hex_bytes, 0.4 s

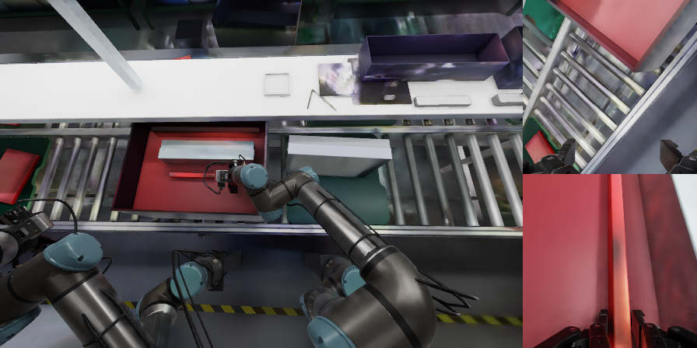R -183 849 253, -44 86 26, 5 -27 96, 30. L -641 585 29, -36 89 29, 50 45 -74, 88. Camera 1039, -5 95 29, 100 5 0

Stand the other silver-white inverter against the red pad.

84187877677B7D47B2A91800800800800800800000
